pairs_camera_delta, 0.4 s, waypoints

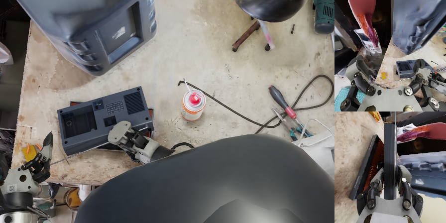R -117 55 998, -84 -40 37, -11 -55 -83, 36. L -285 51 818, -17 -89 43, 98 -18 1, 120. Camera 1079, 0 -18 -98

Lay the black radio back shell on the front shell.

R: position x=+0 y=+2 z=+3 rotation rx=-0.1 ry=+0.3 rz=-0.1 grip=-36
